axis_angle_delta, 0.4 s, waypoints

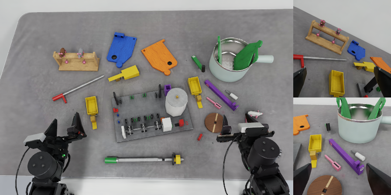R 265 -266 122, 93 11 -36, 10 -99 -4, 71. L 245 293 143, 99 0 -17, 8 -89 44, 88. Camera -1 2 866, 41 4 -91, 2 -100 -3

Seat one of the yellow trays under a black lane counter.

right position: 8.3 5.1 0.4; rotation: -0.08 0.99 0.12 23.8; gripper: 7.0
